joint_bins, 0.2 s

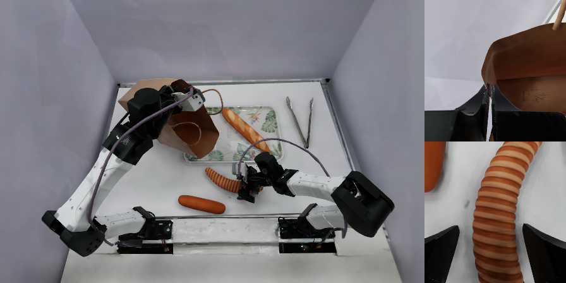R joints 42 76 21 8 -32 -28, 158 -63 35, 8 78 -62, 99 -12 -2, 83. L joints -36 66 83 -28 -21 58, 336 179 429, 95 -25 -20, -29 -43 -85, 3. Camera -162 32 969, 50 1 -87, -1 -100 -2

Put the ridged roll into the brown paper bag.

127 131 126 132 127 128 255 128 128 128 128 128 128 0
